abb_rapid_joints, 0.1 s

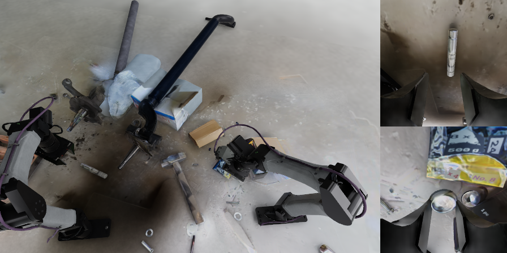R joints 39 76 41 -37 -6 -17, 176 -246 48, 17 26 -95, 85 -53 0, 34. L joints 12 86 75 -70 -12 -49, 259 466 156, 10 23 -97, 89 -46 -2, 46. Camera -125 -30 945, 53 -2 -85, -7 -100 -1
T_ROB_R: MoveAbsJ [39.4,76.4,41.2,-37.4,-5.7,-17.3], vmax, fine, tool0;
T_ROB_R: g_MoveTo 34.0;
T_ROB_L: MoveAbsJ [12.4,85.7,75.0,-70.4,-11.8,-49.2], vmax, fine, tool0;
T_ROB_L: g_MoveTo 45.8;

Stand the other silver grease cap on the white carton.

T_ROB_R: MoveAbsJ [39.6,79.2,58.0,-47.6,-6.0,-14.0], vmax, fine, tool0;
T_ROB_R: g_MoveTo 22.8;
T_ROB_L: g_MoveTo 46.1;
